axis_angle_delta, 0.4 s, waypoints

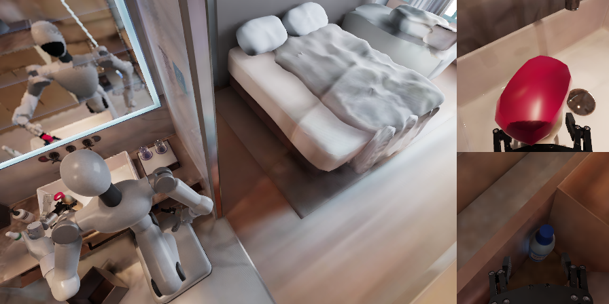R 142 -135 61, 72 48 -50, 2 71 70, 70. L 358 347 404, 72 -43 -55, -54 -84 -5, 71. Camera -590 -248 1730, 47 -29 -84, -52 -85 0

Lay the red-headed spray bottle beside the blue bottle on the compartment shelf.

right rotation: 0.16 0.96 0.21 0.1; gripper: 7.1
left position: 0.5 -0.2 -0.3; gripper: 1.8
